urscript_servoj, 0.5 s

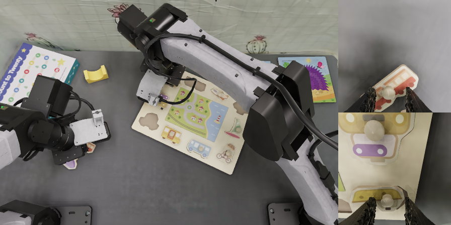R joints 45 146 132 -74 9 -109, 367 29 27, 13 -8 -99, 44 90 -2, 31. L joints -14 76 35 -45 6 56, 184 247 20, 3 -12 -99, -94 -33 1, 31. Camera 82 33 627, 29 -2 -96, -1 -100 1
servoj([0.7904, 2.5498, 2.2993, -1.2836, 0.1559, -1.9027]) # right
rq_move(170) # right
servoj([-0.2359, 1.3273, 0.6037, -0.7827, 0.1000, 0.9810]) # left
rq_move(170) # left

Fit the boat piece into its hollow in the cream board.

servoj([0.7954, 2.5444, 2.2852, -1.2634, 0.1561, -1.8985]) # right
rq_move(223) # right
rq_move(167) # left
